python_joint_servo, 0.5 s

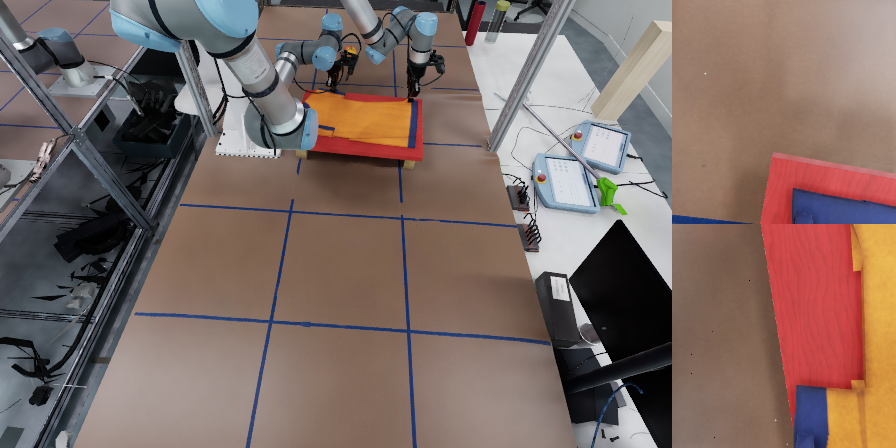R joints 16 -26 73 -83 102 94, 315 199 102, 0 20 -98, -23 -95 -20, 12. L joints -47 -205 65 -166 -122 -61, 643 148 103, 0 0 -100, 12 -99 0, 11. Camera 400 -1130 979, -3 57 -82, 100 6 0
right.servo_j([0.279, -0.449, 1.280, -1.444, 1.773, 1.640])
right.gripper.move(0.012)
left.servo_j([-0.828, -3.579, 1.143, -2.892, -2.126, -1.061])
left.gripper.move(0.011)

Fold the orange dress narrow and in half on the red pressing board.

right.servo_j([0.297, -0.605, 1.550, -1.428, 1.782, 1.653])
right.gripper.move(0.000)
left.servo_j([-0.793, -3.737, 1.138, -2.590, -1.980, -1.025])
left.gripper.move(0.000)
